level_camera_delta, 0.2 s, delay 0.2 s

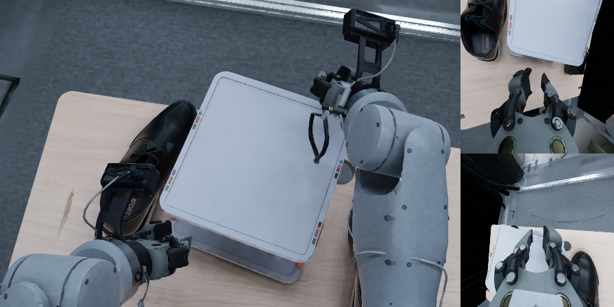R 151 821 440, -19 67 72, 94 34 -7, 20. L -72 823 187, 39 83 40, 92 -37 -15, 18. Camera 1048, 0 93 36, 100 0 0

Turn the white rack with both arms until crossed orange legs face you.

R485496539494499505488 L529503484494499498487
